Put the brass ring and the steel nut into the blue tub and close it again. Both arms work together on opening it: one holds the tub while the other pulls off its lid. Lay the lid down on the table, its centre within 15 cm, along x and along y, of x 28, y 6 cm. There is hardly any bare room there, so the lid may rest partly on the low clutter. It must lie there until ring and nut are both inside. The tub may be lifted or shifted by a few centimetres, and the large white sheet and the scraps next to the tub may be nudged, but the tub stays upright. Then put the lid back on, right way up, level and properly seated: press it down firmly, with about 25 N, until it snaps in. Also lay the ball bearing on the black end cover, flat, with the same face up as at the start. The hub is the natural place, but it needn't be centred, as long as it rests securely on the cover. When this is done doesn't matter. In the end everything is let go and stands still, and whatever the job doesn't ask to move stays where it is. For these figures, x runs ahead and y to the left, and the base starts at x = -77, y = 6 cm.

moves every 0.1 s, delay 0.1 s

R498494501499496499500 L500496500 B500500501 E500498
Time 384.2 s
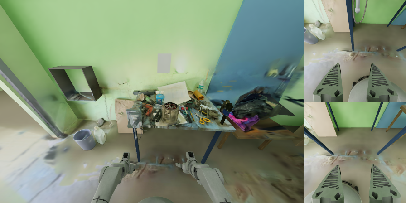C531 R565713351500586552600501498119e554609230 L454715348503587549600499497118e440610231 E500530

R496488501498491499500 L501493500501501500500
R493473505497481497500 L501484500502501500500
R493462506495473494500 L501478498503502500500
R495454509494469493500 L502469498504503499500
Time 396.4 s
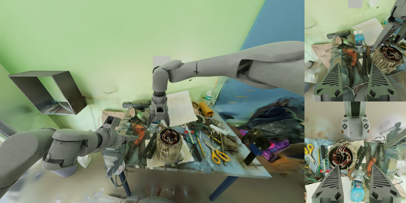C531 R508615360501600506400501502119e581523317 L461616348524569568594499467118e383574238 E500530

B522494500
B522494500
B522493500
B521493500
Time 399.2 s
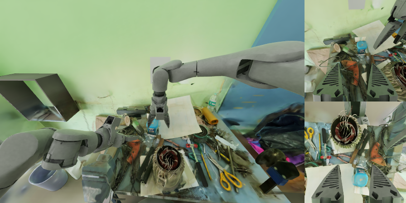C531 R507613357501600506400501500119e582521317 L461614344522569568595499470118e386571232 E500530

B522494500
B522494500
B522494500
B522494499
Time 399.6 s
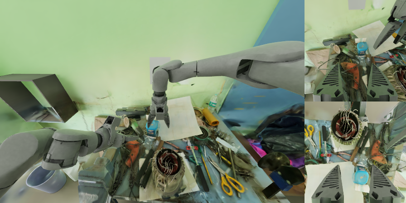C531 R511615360501600506400501500119e586523319 L465616347523569568595499469118e389573236 E500530

B522494499
B522494500
B521494500
B521494500
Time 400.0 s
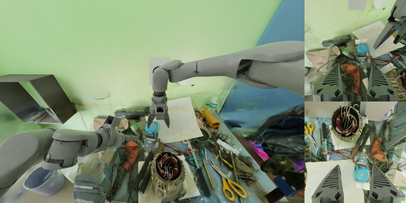C531 R509619359501600506400501501119e583526317 L463620346523569568595499468118e386577235 E500530

B521494500
B521493499
B522493499
B522493500
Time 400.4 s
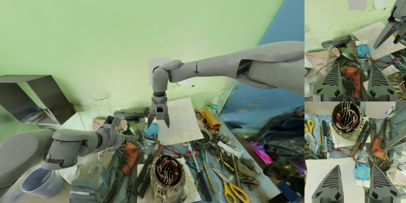C531 R508616362501600506400501502119e581523320 L461617350524569568595499468118e384574241 E500530

B522494500
B522494500
B522494500
B522494500
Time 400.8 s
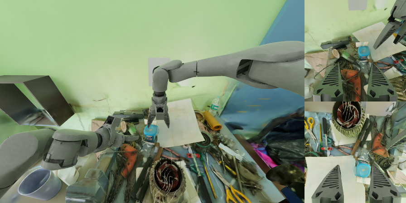C531 R508614361501600506400501501119e582522319 L462615349523569568595499468118e385572238 E500530

B522494500
B521494500
B521494499
B521494499
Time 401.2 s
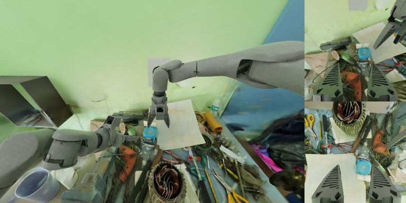C531 R509616361501600506400501501119e584523320 L463617348523569568595499469118e387574237 E500530

B521494500
B522493500
B522493500
B522493500
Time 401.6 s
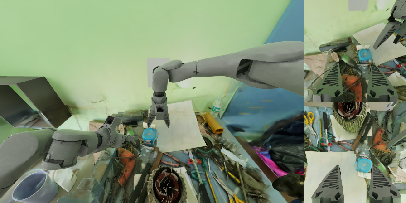C530 R509618359501600506400501502119e583525317 L463619347524569568594499467118e384576238 E500530

B522494500
B522494500
B522494500
B522494500
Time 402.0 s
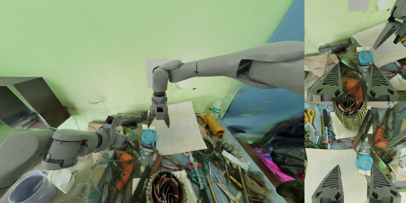C531 R508615358501600506400501502119e582522316 L462616346523569568595499468118e384573236 E500530

B521494500
B516495500
B512495500
B507496500
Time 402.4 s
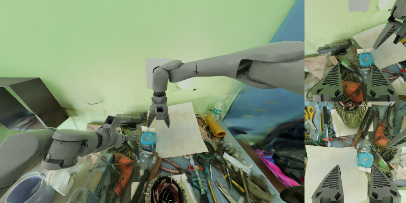C530 R509615360501600506400501501119e583523319 L463616348523569568595499468118e386573237 E500530

B504497500
hold
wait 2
R497504500500501500500 L505505499
R493508501500502501500 L509511498502499500500
